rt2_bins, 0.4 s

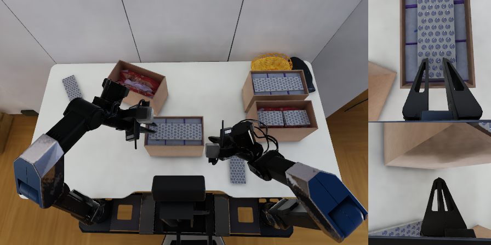R 247 -97 85, 46 62 -64, 81 0 59, 0. L 252 104 171, 6 -68 -73, -100 0 -8, 20. Camera -12 -16 861, 38 2 -92, 2 -100 -2

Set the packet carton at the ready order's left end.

0 131 129 140 98 148 112 255 127 161 118 125 100 129 255
